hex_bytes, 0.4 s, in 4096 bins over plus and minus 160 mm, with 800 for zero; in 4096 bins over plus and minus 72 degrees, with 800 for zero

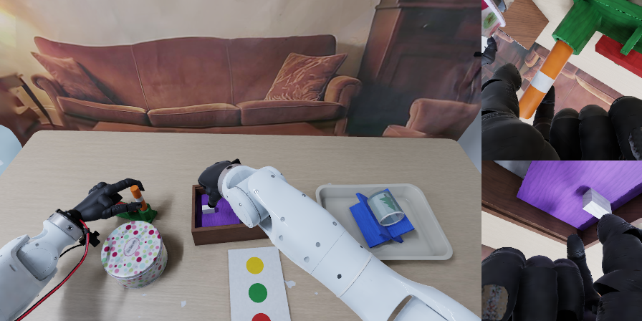R -80 588 423, -49 86 -13, 15 -7 -99, 29, tips 7 -129 190, 6 -167 192, -6 -136 119, 4 -134 105, 26 -135 103. L -269 588 427, 99 11 9, -8 -6 99, 37, tips 11 129 194, 16 178 192, -1 143 106, 14 142 90, 39 133 86. Camera 686, -1 73 69, 100 1 0

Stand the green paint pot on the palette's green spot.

8DA7DA98D800800800AB080080080080080080080080080080080080080080080080080080080080080093C800800800800800800800800800800800800800800800
